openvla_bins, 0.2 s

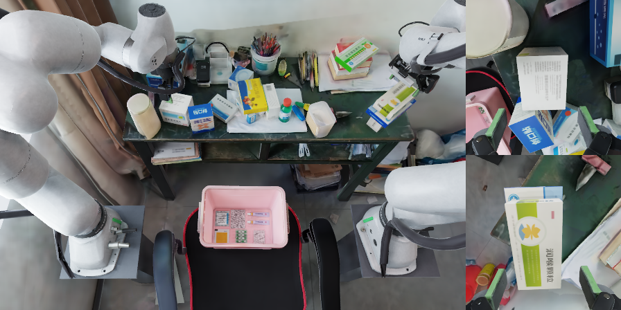R 576 -232 1104, 1 43 90, -64 -69 34, 91. L -207 -223 1144, 0 45 89, 24 -87 43, 90. Camera 1083, -1 -44 -90

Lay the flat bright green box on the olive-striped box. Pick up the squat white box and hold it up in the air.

119 93 138 127 129 127 255 128 128 128 128 128 128 255
